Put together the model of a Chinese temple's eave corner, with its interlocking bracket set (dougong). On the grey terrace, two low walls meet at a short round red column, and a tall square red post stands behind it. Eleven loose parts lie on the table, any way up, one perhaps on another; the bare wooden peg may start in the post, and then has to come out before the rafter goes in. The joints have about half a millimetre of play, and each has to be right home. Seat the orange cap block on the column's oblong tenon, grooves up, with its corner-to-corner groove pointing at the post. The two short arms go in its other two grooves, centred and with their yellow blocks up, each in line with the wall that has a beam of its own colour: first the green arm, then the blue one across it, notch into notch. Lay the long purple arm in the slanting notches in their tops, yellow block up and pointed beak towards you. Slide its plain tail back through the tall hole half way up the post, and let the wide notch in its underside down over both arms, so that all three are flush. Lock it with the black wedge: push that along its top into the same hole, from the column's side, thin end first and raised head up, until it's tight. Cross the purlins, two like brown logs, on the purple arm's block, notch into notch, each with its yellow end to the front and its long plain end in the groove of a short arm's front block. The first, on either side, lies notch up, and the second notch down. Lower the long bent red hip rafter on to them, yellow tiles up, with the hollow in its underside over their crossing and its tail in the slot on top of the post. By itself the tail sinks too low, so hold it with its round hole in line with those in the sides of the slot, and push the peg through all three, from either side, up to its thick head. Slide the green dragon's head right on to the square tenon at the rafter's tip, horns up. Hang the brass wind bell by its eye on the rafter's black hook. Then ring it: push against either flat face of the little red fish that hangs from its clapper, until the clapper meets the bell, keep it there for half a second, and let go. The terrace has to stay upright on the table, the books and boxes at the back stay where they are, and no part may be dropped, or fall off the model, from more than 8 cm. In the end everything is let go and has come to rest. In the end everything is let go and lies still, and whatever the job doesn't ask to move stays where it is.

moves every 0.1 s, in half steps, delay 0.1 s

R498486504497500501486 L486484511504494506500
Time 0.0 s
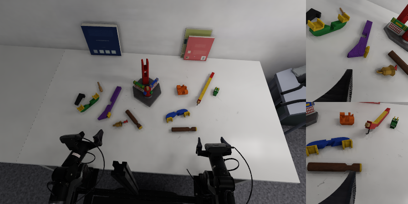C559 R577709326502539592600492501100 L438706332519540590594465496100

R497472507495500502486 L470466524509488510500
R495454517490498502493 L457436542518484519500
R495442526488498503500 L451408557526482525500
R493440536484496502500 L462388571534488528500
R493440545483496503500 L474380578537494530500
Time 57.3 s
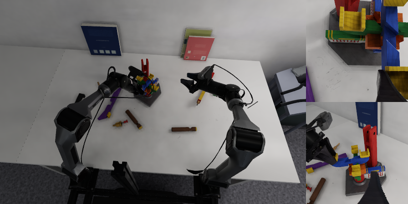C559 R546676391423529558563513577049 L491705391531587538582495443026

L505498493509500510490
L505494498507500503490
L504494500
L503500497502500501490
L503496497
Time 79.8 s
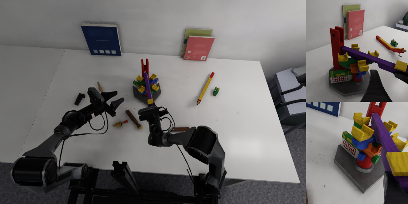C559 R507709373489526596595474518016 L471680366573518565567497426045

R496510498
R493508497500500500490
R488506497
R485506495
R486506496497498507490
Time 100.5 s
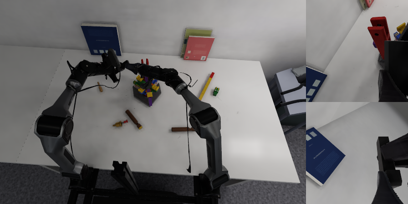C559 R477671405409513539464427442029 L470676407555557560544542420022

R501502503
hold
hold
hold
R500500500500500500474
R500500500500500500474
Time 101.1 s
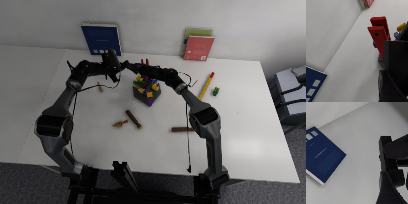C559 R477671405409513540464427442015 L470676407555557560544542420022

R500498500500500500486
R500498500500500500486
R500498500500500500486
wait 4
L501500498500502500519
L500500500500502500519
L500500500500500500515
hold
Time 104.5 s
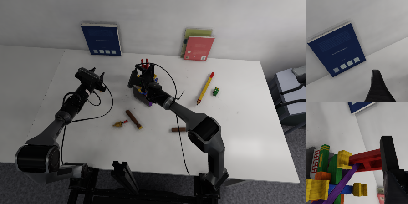C559 R499683406482547587544425550015 L449673392534518592587530462040

R510538493470554563490 L609524386485560460500
R506544492470554563490 L592528390478554466500
R505546489471554561490 L571526404476544474500
R504546486471556560490 L557524416478536480500
R503542484476554555490 L540518435482528486500
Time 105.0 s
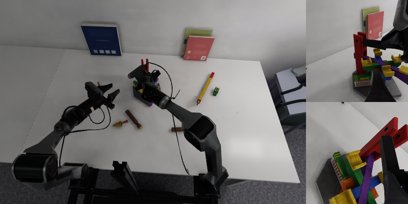C559 R500691404493558581586463534015 L467678373567518573573504432040

R501540483477552551490 L530514448488522488500
R500538485481546544490 L519506467492514492500
R499536488481540538490 L510502478495508496500
R497536501485532528490 L504500486
R494536513488526523490 L502498490
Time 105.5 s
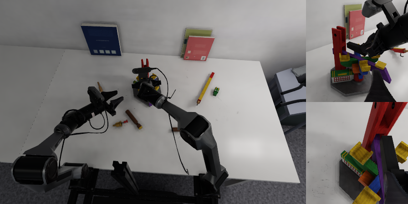C559 R500698401499567574600494506015 L471680367573518566567496426040

R495532522493516512490 L501498492
R498526525496508505490 L501498492
R502516521 L503498493
R505508513 L502500495
R506504507
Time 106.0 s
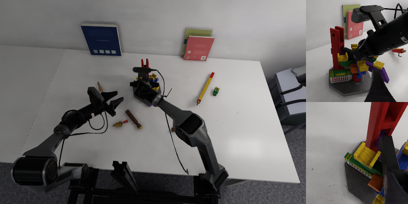C559 R498703404500570572600501499015 L471680366574518565567496426040

R505502504
R505502504
R505502504
R504502502
hold
hold
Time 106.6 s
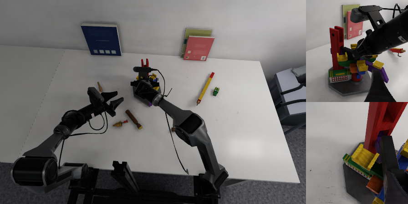C559 R499703404501570572600500499015 L471680366574518565567496425040

hold
R498500504500498500508
R499502506
R498502510
R497500512
R496498509
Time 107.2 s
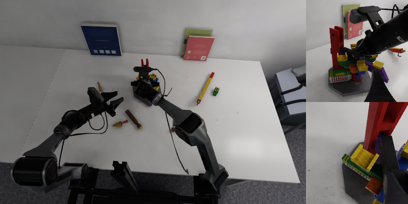C559 R499703406501570571600500499016 L471680366574518565567496425040

R497498507
R496498505
R496498505
R495498502
R494498499
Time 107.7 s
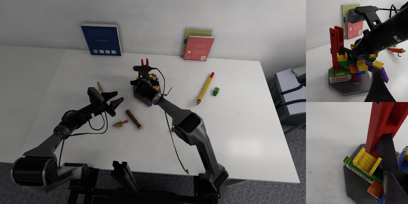C559 R498703407500570572600500500016 L471680366574518565567496425040

R492498499499500502500
R490496498
R490496498
R489496500501498503500
R493496501501494503500
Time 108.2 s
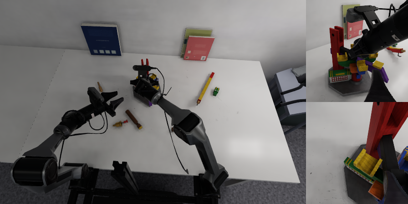C559 R498703407501570571600500499016 L471680366574518565567496425040

R495496502501492503500
R498496504504486502500
R501494503504482502500
R499494502503484503500
R501494503501482503500
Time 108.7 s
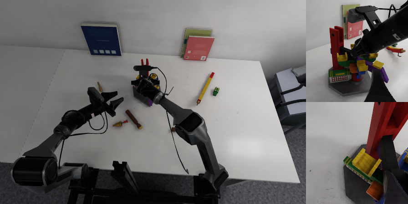C559 R499703407496570571600500506016 L471680366574518565567496425040

R504494502501482503500
R502494501502484501500
R503496503502486501500
R505496504502486501500
R503496508501490503500
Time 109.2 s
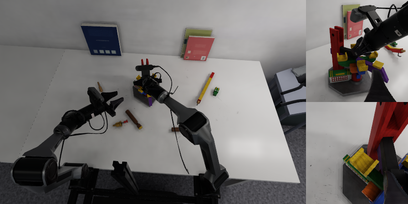C559 R501703408489570571599500515016 L471680366574518565567496425040

R500496511
R498496514
R496496518
R495498515
R495498515
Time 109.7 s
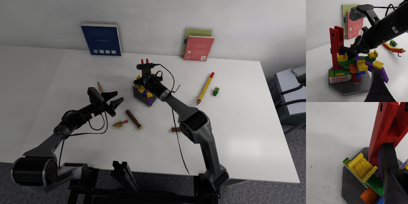C559 R500703411487570570598501518016 L471680366574518565567496425040

R495498515
R496498514
R496498514
R496498514
R497498512
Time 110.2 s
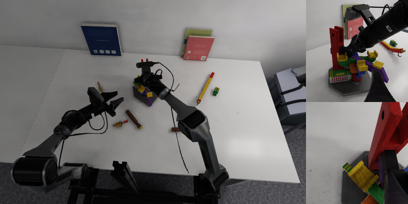C559 R500703414487570570598501518016 L471680366574518565567496425040

R496498514
R497500516
R497500516
R498500514
R498498514
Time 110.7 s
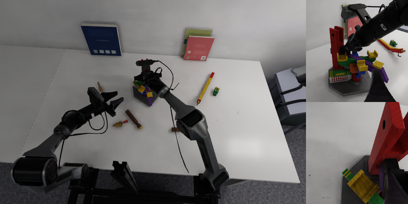C559 R499703417487570570598501518016 L471680366574518565567496425040

R500496515
R501496513502502501500
R503494512
R504494511
R504494511
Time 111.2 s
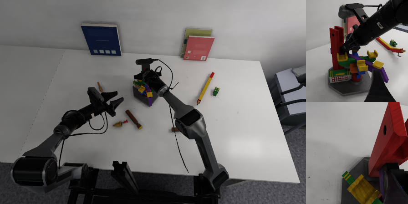C559 R499703418487571570598500517016 L471680366574518565567496425040

R504494511
R504494511
R504494511
R502494510
R502494510
R500500500500500500500
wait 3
R500500500500500500490
R498500499
R498500499500500500514
R498500499500500500506
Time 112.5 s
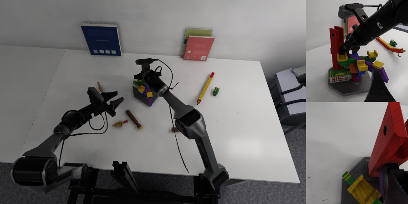C559 R499703418487571570598501517018 L471680366574518565567496425040

hold
R495500496
R493500495
R495500496
R497500497
R500488485
R503476473
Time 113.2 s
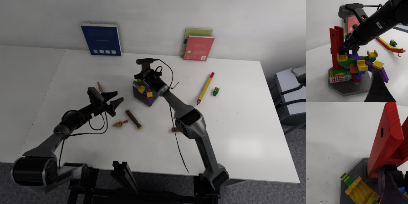C559 R500703419488570570599500517022 L471680366574518565567496425040

R501462448498496499500
R499452432499494497500
R492466409494484493500
R487486396491478490500
R487508381490470487527
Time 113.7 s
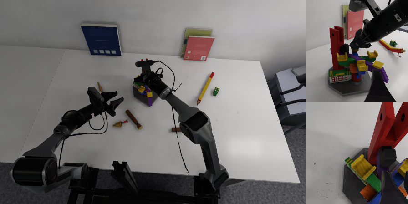C559 R500697405486573567597497523022 L471680366574518565567496425040

R487520372489466484527
R481536365488462488515
R478548361485462489500
R470564364483464495500
R463574370481468498500
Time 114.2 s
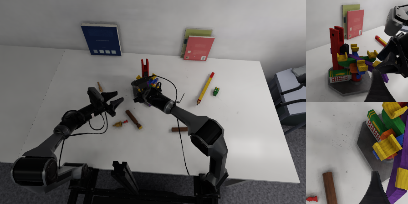C559 R497705378479580556588491547048 L471680366574518565567496425040

R461574386483472503500
R462568398484478506500
R469556416487482505500
R475546428487486505500
R483532444489490504500
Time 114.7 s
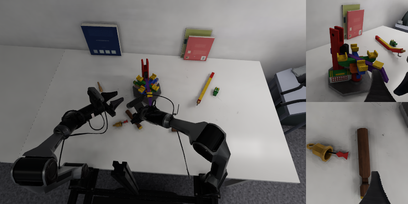C559 R491719359471585543579497561048 L471680366574518565567496425040

R487524455492494503500
R493514471495496502500
R497506481
R500504489
R500502489
